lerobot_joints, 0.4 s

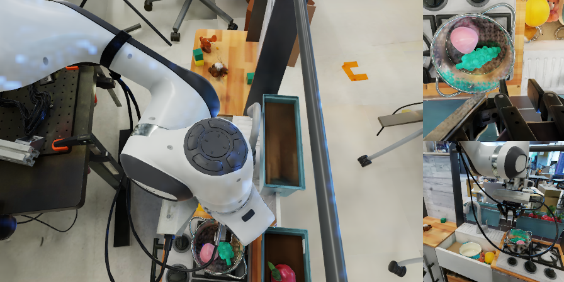R joints -29 59 4 -72 -3 136 -15, 687 -333 164, 7 -2 -100, 17 99 -1, 27. Camera 647 -460 779, 3 45 -89, 100 -8 -1
{"j1.pos": -28.8, "j2.pos": 58.6, "j3.pos": 3.7, "j4.pos": -72.3, "j5.pos": -2.8, "j6.pos": 136.2, "j7.pos": -14.8, "grip.pos": 33}

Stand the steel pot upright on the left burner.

{"j1.pos": -28.8, "j2.pos": 56.2, "j3.pos": 3.8, "j4.pos": -75.1, "j5.pos": -2.9, "j6.pos": 134.8, "j7.pos": -14.5, "grip.pos": 32}
